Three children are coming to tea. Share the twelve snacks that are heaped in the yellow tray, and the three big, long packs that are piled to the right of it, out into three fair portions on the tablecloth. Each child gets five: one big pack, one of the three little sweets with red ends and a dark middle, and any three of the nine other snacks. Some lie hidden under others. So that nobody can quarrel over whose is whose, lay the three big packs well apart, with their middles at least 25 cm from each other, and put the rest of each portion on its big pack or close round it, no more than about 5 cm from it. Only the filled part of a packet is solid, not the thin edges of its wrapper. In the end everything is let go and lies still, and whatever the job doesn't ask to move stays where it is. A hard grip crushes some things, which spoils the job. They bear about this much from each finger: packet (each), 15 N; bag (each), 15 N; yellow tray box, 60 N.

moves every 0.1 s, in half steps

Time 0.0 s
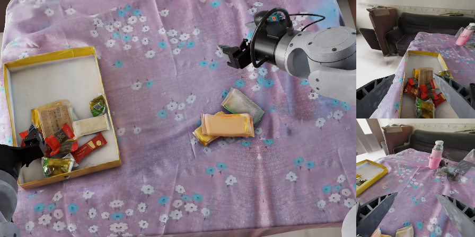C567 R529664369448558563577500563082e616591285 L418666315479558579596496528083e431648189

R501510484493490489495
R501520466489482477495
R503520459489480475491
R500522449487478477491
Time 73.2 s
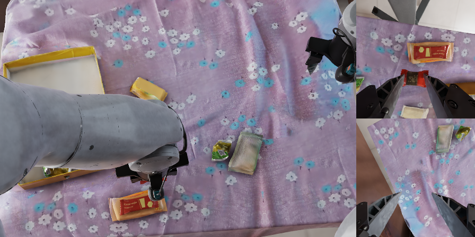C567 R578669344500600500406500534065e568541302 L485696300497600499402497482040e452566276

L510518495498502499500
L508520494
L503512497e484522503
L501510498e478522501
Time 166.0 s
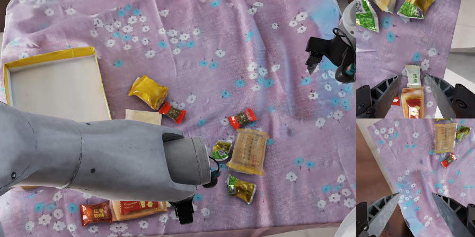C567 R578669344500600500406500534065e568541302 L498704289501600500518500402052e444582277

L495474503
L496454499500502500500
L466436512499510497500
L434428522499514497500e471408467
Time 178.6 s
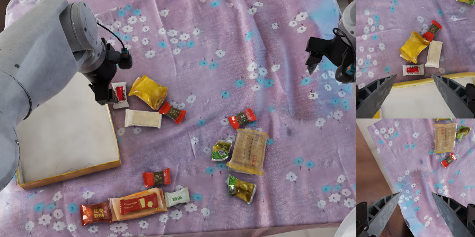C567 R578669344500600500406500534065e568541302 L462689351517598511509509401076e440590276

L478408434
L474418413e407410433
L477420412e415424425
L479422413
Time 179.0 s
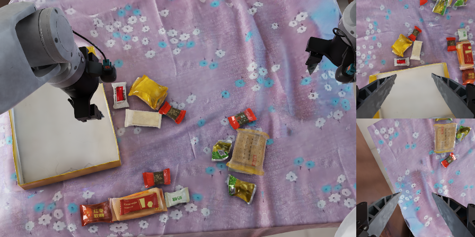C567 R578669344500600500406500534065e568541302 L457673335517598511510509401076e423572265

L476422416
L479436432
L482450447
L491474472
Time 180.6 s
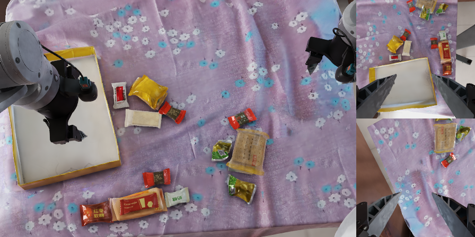C567 R578669344500600500406500534065e568541302 L453660320517598512510510401076e414560250

done
